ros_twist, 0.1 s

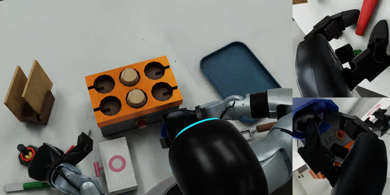R 202 -65 30, 39 0 -92, -18 98 -7, 17, tips 13 75 130, 13 95 129, -36 41 63. L 256 231 10, 11 -26 -96, -89 -46 3, 29, tips 3 -69 130, 4 -103 130, -41 -45 60. Camera -69 135 950, 40 -17 -90, -39 -92 0

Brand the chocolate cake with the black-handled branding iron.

right_twist: {linear: {x: -0.016, y: -0.004, z: 0.122}, angular: {x: 0.00, y: 0.00, z: 0.00}}
right_gripper: {position: 0.024}
right_thumb: {thumb_x: 0.000, thumb_y: 0.000, thumb_z: 0.000}
right_index: {index_x: 0.000, index_y: 0.000, index_z: 0.000}
right_middle: {middle_x: 0.000, middle_y: 0.000, middle_z: 0.000}
left_twist: {linear: {x: -0.001, y: 0.011, z: 0.077}, angular: {x: 0.00, y: 0.00, z: 0.00}}
left_gripper: {position: 0.037}
left_thumb: {thumb_x: 0.000, thumb_y: 0.000, thumb_z: 0.000}
left_index: {index_x: 0.000, index_y: 0.000, index_z: 0.000}
left_middle: {middle_x: 0.000, middle_y: 0.000, middle_z: 0.000}
